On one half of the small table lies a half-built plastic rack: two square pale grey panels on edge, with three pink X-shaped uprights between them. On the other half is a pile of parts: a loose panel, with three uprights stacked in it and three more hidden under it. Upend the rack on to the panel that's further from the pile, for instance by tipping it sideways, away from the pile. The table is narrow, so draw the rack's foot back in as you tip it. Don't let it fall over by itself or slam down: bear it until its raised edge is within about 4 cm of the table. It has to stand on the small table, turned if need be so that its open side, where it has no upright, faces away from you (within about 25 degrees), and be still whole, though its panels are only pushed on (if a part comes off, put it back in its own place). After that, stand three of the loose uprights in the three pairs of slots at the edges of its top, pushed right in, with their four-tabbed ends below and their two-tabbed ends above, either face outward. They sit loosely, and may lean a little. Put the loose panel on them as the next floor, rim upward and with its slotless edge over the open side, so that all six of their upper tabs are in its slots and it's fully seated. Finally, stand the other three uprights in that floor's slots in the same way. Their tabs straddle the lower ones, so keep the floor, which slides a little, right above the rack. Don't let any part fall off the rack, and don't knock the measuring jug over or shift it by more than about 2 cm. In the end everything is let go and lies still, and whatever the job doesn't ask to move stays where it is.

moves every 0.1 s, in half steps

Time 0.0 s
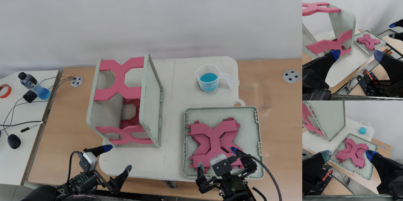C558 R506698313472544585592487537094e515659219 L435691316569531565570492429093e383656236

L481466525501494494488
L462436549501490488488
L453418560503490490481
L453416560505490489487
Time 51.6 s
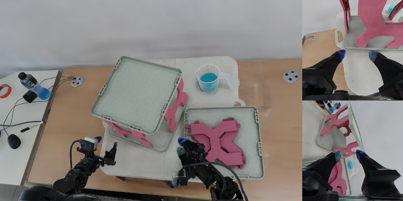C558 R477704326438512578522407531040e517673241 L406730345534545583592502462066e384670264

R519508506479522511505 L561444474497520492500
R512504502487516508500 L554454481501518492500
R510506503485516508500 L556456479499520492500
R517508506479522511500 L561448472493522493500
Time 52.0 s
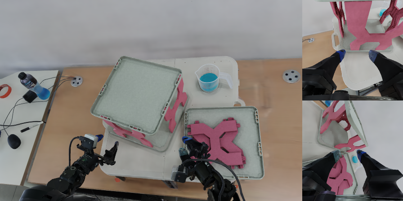C558 R480706327449520584533414540045e516673238 L412721343540547578589499454066e379666261

R512504502485514508500 L556452481499518492500
R512504502485514508500 L556450481499518492500
R521510505479522509500 L559448473495522493500
R513504504487516508500 L552450479501520494500
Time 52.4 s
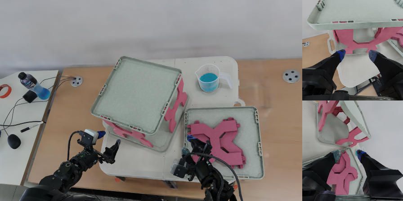C558 R483708328458528586543422546045e514673236 L418711342547548574585497447066e375661260

R512504502485516508500 L552452477499518494500
R519508504477522511500 L557448471493520493500
R513502504485516508500 L552452477499520492500
R513504504487516508500 L550450478499520494500
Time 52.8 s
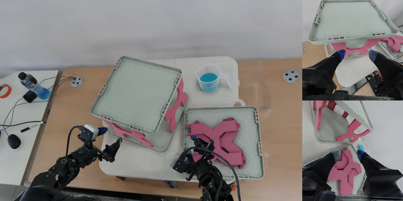C558 R486709329467536587552430549045e511673235 L423703339553550569581494442066e372657261

R517510504479522511500 L553446471495520495500
R512504502485516508500 L550450478501518494500e496494499
R513502504487516508505 L548452480499518494500
R519510506479522511505 L554446477495520495500
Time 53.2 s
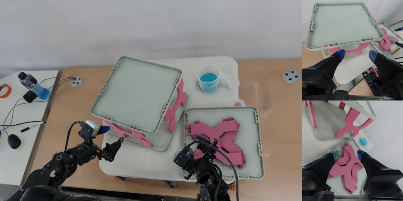C558 R489711330476547585563441550048e508674235 L429694337558552563577491437066e370654262

R513504504485516508500 L548452482501520494500
R513500506487516508500 L549450490503520496500
R519504508481522510500 L556448493498522498500
R513500508489516507500 L550452494503518496500
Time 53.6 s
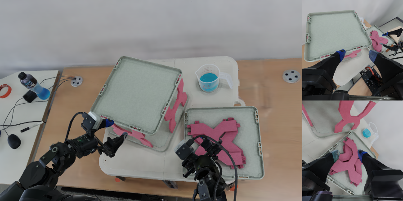C558 R491713330483556581573451549049e504676236 L435685338563552557571490430066e369654267

R513498510489516507500 L550456500504518498494
R517506508479522511500 L559456503500522500494
R513498510487516508500 L553454506505518495500
R511496511489516509500 L561456505503520492500
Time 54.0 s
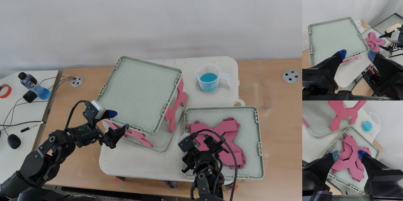C558 R494714331489565576581461545049e500678239 L440678341565556552566492426060e371655274

R517506508481522510500 L571454505499524494500
R513500510487516508500 L562456509505520493500
R513498510487516508500e509506525 L561456507503520494492
R519506506479522511500e512506531 L569456506500524496492
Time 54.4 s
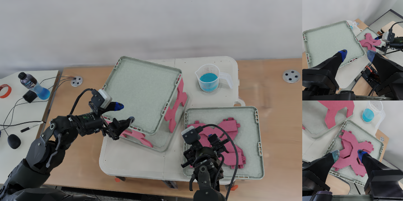C558 R497715332494574567589473537049e498679243 L447672344568558545560490421055e376658284

R515502510489514505500 L563456506505520493500
R515500510489514505505 L563458506503520496500
R519508504479520509505 L569456508500524498500
R513502510487516508500 L563458504505522495500
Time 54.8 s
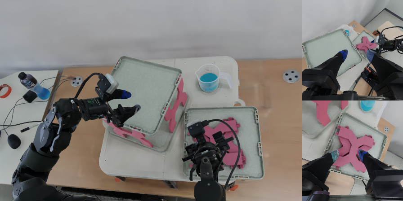C558 R500716333498581559593480530054e497680248 L454663349572558539554489417053e383658295

R514502512487518508500e514502533 L561458505506522497493
R517508506479522511500e517502538 L569458506502526500493
R517502508487514506500 L565458504505522495500
R515502508487514506500 L561464503504522498495
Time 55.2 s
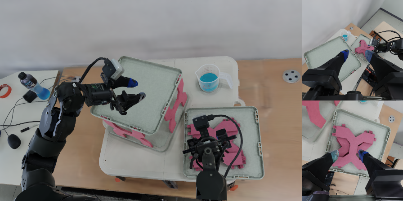C558 R502718334499587549597489520054e499681254 L460657353574559533548488413045e390655304

R517506504483516508500 L561468501502524502495
R515502510487516508500e516498532 L563460502506522499500
R509500509493510505500e523496519 L548476494506518499500
R511502505492506501500 L545484490504516500500
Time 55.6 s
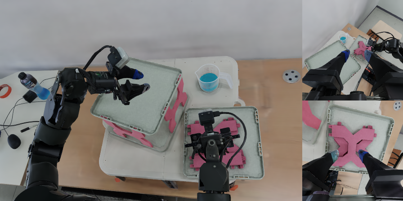C558 R504719335499591542599496512054e500681259 L465651356575560528543488410042e395651310

R510502501492508501500 L547484490504518500500
R510502503492508503500 L549480490506518499500
R506502503494506503500 L543486491506516499500
R508500503494506503500e520496512 L543488489506516499500
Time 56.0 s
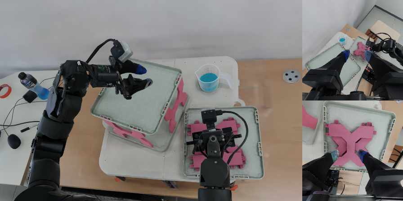C558 R505720335499593537600498507054e501680261 L468649357576560525540487409042e398649312

R506500503494506503500e522494511 L541490487504516500500
R510500503494504499500 L543488487504516500500
R508500503494506501500 L541490487506516501500
R506500503 L538492485506516501500
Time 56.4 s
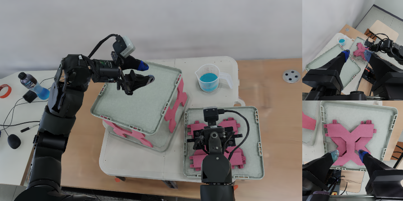C558 R506720335499594534600500504054e503680263 L469647358576560523538487408042e400647314

R504498501 L534496482506514501500
Re512498501 L532500482506512499500
Re512498501 L534500480506512499500
R506500501 L532500480506512499500
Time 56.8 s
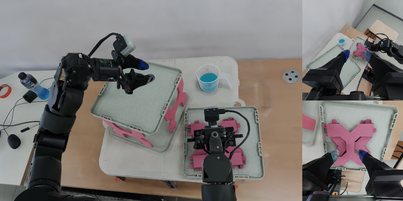C558 R506720335499594533600500503054e504679263 L470646358577560522537487408042e401647315

L532500480506514499500
L523500487506510499500
L511500495
L505502495
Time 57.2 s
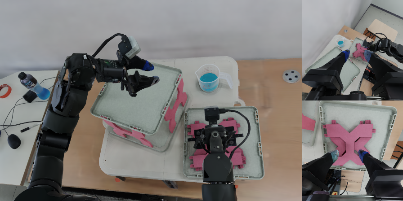C558 R507720335499594533600500503054e504679264 L473646356578560520533489406042e403647315

L504502498
L504502498
hold
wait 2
R500524500
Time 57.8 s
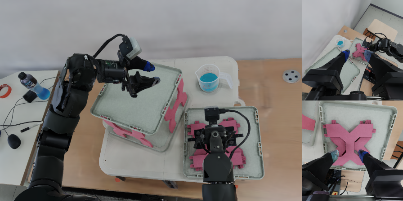C558 R507720335499594533600500503054e504679264 L474646356578559520532490406042e403647315

R500548502
R498554496
R498546496
R496538499
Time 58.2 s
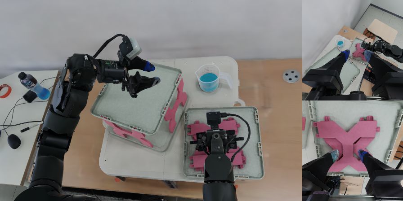C558 R508729336500594533600499502054e504679264 L474646356578559520532490406042e403647315

R494534497
R494518499500500500460
R494506501500500500460
R494500503500500502460
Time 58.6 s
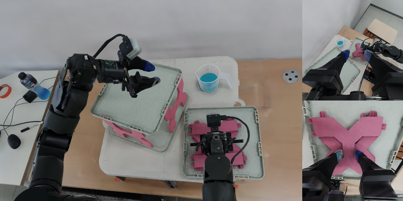C558 R508733335500594533600499502032e504679264 L474646356578559520532490406042e403647315

R494500501500498502469
R496500500500498500469
R496500500500500500469
R496490500
R496478500
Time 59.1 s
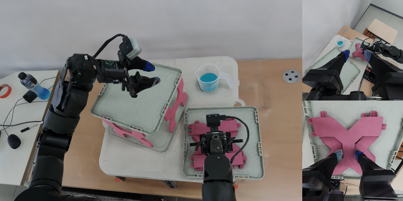C558 R507732335500595532600499502032e504679264 L474646356578559520532490406042e403647315

R498462500
R500454502
R502470502e514496498
R502490500e514498498
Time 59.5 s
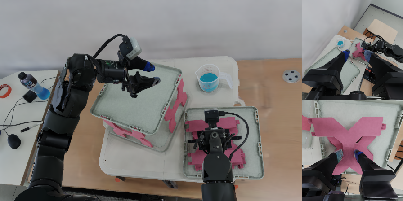C558 R506726336499594533600501502032e504679264 L474646356578559520532490406042e403647315

R506500497
R504498500
R504498500
R504498500
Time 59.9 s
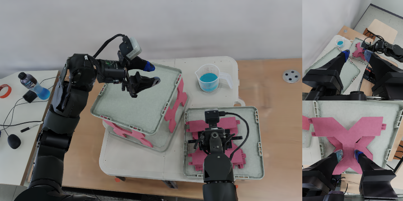C558 R507725335499594533600500502032e505679264 L474646356578559520532490406042e403647315

hold
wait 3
R500468502502498500490
R500438502504496498490
R502434514517488492490
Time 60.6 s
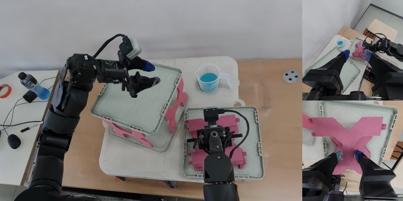C558 R506718336500594535600498505032e506679263 L474646356578559520532490406042e403647315

R503448522527482489490
R502462518529480486490
R502466514529480486490
R500464514528478484490
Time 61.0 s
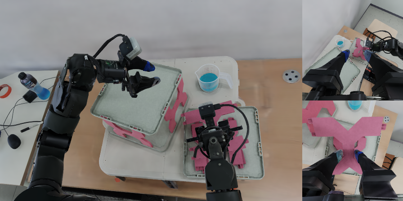C558 R507709340501584554598488517032e509678259 L474646356578559520532490406042e403647315

R502464514528478484490
R500464514528478484490
R502466514528478484490
R500466516528478484490
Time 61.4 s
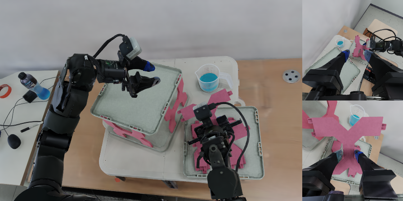C558 R506702343500573569593475526032e513677254 L474646356578559520532490406042e403647315

R502466514526480485490
R500464514527478487490
R498462514527478487490
R498462516528478484490
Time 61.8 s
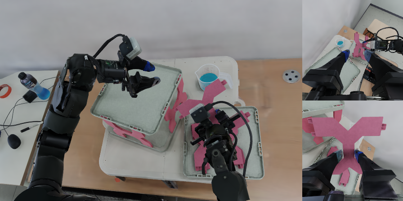C558 R506694346494555583584459534032e517675251 L474646356578559520532490406042e403647315

R494460517528478484490
R490462513527478487490
R488462514525476487490
R488462516525476487490
